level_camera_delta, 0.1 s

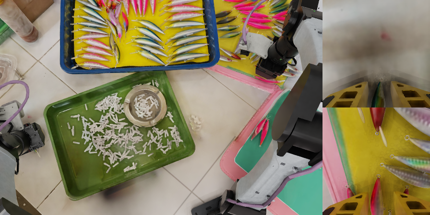R 293 751 301, -5 100 4, 44 -1 90, 26. L -357 762 104, -13 94 31, 92 0 39, 24. Camera 768, 0 97 23, 100 0 0

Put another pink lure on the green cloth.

R497509495498501501501 L502503498499500499499
